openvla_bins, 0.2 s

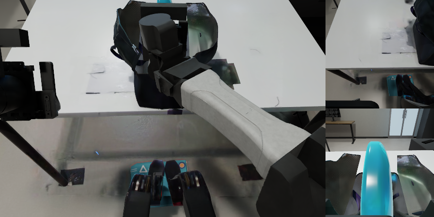R 6 -166 630, 4 -65 76, 100 3 -3, 54. L -258 -2 485, -4 -21 98, 100 -1 3, 74. Camera 611, 1 -59 -81

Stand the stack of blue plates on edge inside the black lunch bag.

128 127 127 128 127 129 201 128 128 128 128 128 128 254
